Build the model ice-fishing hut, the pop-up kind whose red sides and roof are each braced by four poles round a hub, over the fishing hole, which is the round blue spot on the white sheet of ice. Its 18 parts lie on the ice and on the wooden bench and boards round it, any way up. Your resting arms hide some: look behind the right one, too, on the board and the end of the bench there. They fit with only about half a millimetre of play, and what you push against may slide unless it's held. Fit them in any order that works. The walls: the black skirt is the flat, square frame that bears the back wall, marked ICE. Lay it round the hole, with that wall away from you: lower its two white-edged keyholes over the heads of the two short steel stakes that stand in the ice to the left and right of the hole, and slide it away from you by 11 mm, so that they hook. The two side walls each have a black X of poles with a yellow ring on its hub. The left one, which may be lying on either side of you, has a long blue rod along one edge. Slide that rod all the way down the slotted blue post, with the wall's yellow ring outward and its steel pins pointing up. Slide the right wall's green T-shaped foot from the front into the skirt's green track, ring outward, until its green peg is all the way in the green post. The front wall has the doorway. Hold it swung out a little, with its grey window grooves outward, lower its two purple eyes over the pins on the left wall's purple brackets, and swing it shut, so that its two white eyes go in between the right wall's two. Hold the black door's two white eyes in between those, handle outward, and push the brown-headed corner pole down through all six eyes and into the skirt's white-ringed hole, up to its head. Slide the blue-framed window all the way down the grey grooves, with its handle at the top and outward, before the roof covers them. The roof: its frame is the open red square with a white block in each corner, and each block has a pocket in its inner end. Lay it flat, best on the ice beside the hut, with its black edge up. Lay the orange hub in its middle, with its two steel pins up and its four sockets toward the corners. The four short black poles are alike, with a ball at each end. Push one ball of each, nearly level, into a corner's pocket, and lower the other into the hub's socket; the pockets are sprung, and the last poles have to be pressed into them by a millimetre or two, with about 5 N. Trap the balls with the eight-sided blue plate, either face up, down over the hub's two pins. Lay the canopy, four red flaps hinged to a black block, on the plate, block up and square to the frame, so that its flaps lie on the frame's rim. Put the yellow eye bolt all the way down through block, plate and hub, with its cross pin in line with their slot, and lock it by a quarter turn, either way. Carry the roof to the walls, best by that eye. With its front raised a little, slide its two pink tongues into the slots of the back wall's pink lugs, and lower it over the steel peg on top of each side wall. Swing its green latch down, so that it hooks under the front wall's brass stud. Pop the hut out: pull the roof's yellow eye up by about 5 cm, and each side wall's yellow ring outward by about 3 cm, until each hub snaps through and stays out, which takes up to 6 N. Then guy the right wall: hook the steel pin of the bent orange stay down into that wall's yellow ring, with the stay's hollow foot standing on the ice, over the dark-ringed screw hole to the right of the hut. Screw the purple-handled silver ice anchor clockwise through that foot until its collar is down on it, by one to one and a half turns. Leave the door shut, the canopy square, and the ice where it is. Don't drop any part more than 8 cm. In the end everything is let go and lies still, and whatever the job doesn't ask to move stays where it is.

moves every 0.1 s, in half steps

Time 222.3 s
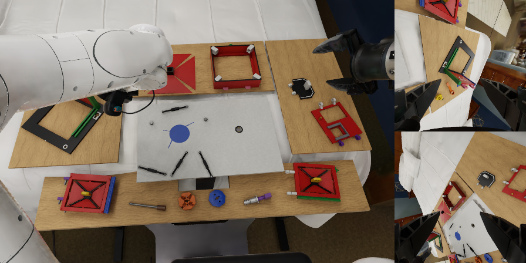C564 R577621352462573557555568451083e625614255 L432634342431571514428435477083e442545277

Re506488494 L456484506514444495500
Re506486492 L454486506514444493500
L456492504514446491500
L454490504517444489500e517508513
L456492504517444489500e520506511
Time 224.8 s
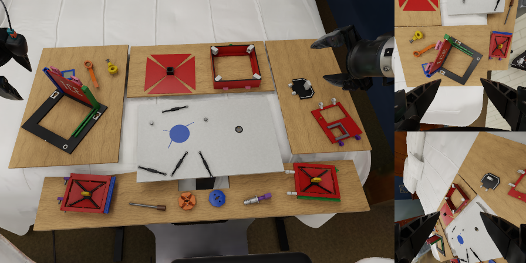C564 R575620357462569561553571453083e626611255 L394627344500600500506500400083e420553270

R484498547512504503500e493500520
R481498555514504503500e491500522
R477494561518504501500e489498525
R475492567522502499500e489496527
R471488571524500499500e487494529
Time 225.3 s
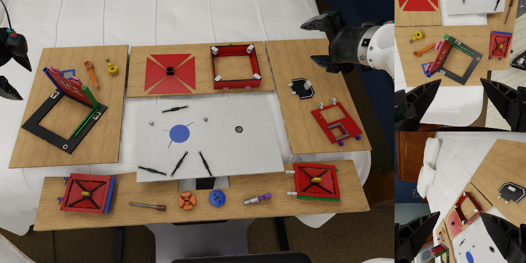C564 R571619371463559572550578462083e624611260 L394627344500600500506500400083e420553270

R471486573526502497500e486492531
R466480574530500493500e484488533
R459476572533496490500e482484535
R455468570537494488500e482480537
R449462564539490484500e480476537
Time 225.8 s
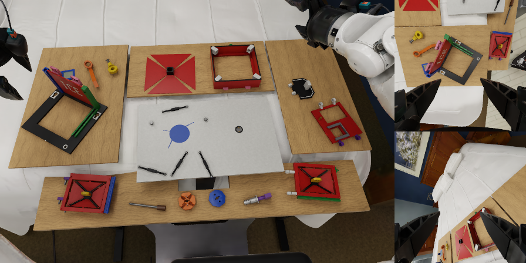C564 R562613390465538586555582487083e620608268 L394627344500600500506500400083e420553270

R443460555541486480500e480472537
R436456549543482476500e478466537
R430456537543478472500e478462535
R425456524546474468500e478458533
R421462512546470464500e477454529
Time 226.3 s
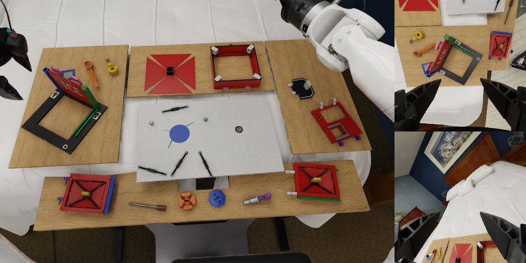C564 R543601401452508587571562534083e614598277 L394627344500600500506500400083e420553270

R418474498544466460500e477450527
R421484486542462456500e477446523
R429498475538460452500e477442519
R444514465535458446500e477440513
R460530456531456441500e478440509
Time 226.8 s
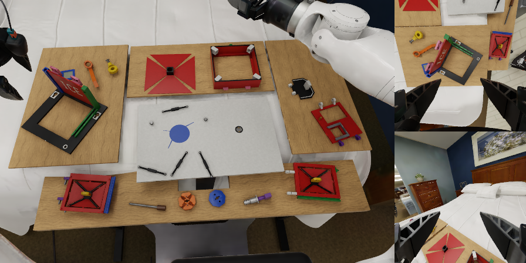C564 R525600395424507565565512575083e609584282 L394627344500600500506500400083e420553270

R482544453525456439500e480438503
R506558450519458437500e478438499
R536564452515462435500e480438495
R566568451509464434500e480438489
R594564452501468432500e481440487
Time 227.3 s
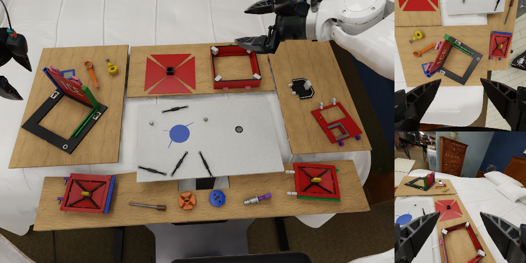C564 R533617380420547537527474593083e604569281 L394627344500600500506500400083e420553270

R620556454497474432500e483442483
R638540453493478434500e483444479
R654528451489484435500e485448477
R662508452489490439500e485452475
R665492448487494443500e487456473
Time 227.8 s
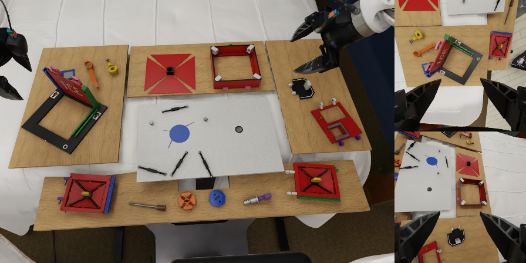C564 R570627366454587518495478597083e600557276 L394627344500600500506500400083e420553270

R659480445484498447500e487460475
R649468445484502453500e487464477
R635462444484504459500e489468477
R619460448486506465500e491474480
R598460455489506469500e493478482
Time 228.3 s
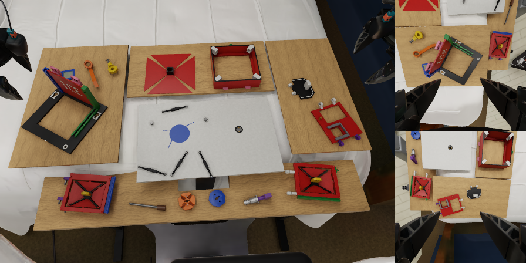C564 R602620353487599505492494599083e598549271 L394627344500600500506500400083e420553270

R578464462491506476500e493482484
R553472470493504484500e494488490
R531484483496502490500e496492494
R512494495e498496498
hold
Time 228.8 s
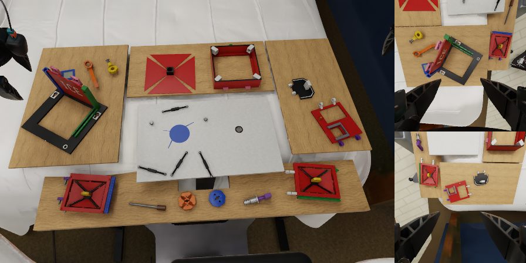C564 R615614346500600500495500600083e597546268 L394627344500600500506500400083e420553270

hold
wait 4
R475512511500500504491
R451526522500500506491
R437534525500500506495
R437534525498500506490
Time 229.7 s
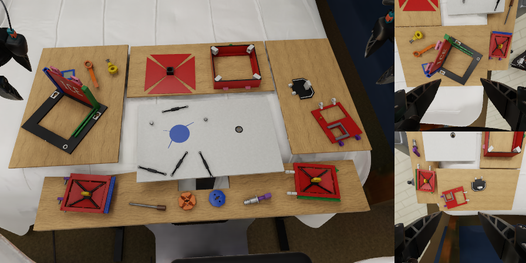C564 R606619350497600500495500600072e594547271 L394627344500600500506500400083e420553270

R437534525498500506491e467504530
R439534525500500506495e465504528
R443534521498500504490
R441536523498500506490
R437534527500498508495
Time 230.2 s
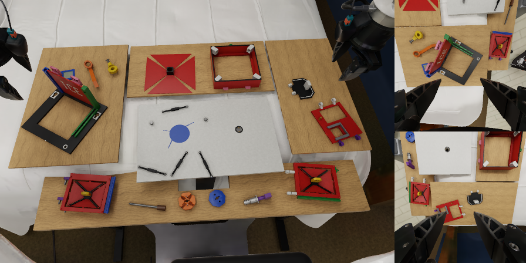C564 R590627357492600499494500600056e587549278 L394627344500600500506500400083e420553270

R439532525500500506490
R437532525500500506491
R437532525500500506495
R439534525500500508490
R437534527500500508490
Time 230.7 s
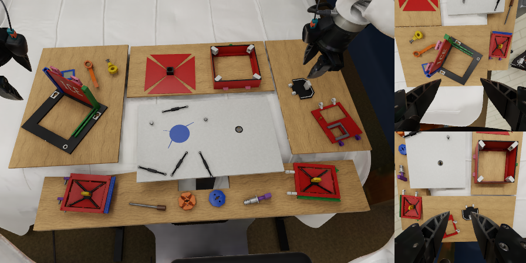C564 R575635363486599500494500600040e582554285 L394627344500600500506500400083e420553270

R439534525500500506495e465524530
R437534525500500506490e463526530
R441534525498500504491
R441534525498500506495
R437534525500500508500
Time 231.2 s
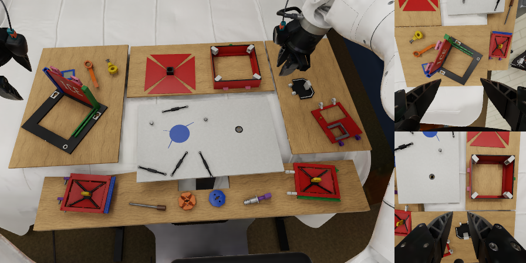C564 R560643370481598499494500600029e574562292 L394627344500600500506500400083e420553270

R439536525500500508500
R439534525500500506500
R437534523500500506500
R439532523500500506500
R447530520498500506500
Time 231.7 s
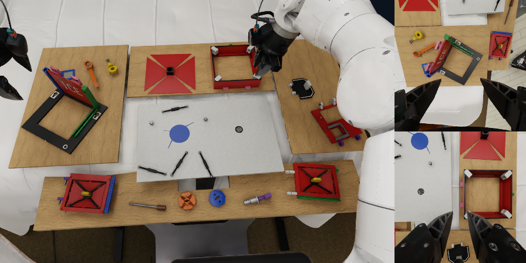C564 R545651376477597499494499600029e567572298 L394627344500600500506500400083e420553270

R461524514
R472526509
R478526505500500504500
R482524503
R486518503
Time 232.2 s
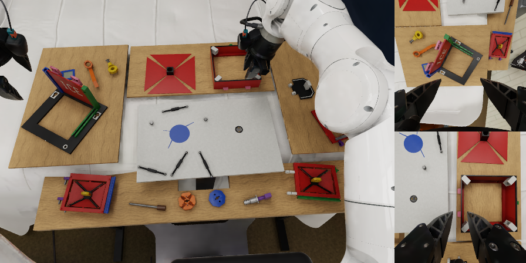C564 R540657378475597499494500600029e563579300 L394627344500600500506500400083e420553270

R486514503
R490512504
R490512502
R490512502
R490512502
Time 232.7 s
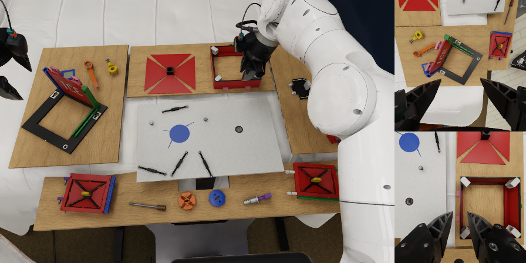C564 R538660378475597499494500600029e561582301 L394627344500600500506500400083e420553270

R492510502
R494504500
R496500500
R496500500
R496500500
R496500500
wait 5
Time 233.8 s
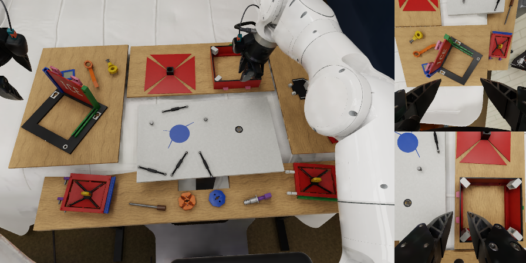C564 R537661378474597499494500600029e561583301 L394627344500600500506500400083e420553270

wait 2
R494518498
R490532498
R490532494
R494526496
R494522498
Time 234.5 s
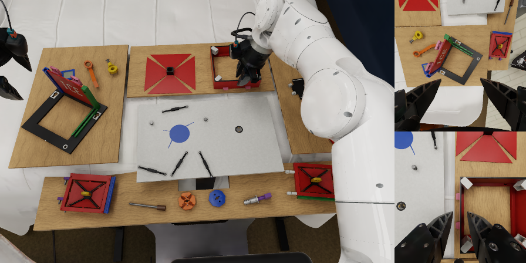C564 R535667378474597499494500600029e560585302 L394627344500600500506500400083e420553270

R494522498
R494518500
R498512500
R498510500
R498512500
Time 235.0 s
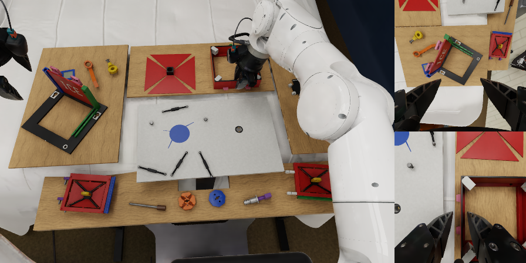C564 R534670378474597499494500600029e559588302 L394627344500600500506500400083e420553270

R496514500
R496512500
R498506500500502500472
R500502502500502500472
R500500500500500500486
